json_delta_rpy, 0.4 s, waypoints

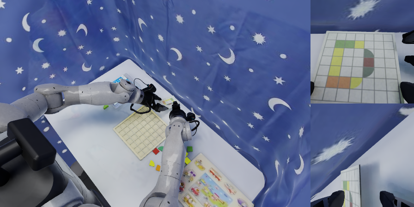R 597 -8 41, 64 51 -57, -29 -53 -80, 36. L 577 67 25, 60 -48 -64, -37 -88 30, 82. Camera 126 -304 984, 38 36 -85, 68 -73 0

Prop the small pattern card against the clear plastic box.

{"right": {"position": {"x": 14.3, "y": 32.1, "z": 0.9}, "rotation": {"roll": 0.1, "pitch": -0.1, "yaw": 0.2}}, "left": {"position": {"x": 2.2, "y": 13.0, "z": 3.2}, "rotation": {"roll": -9.2, "pitch": 4.3, "yaw": 0.0}}}
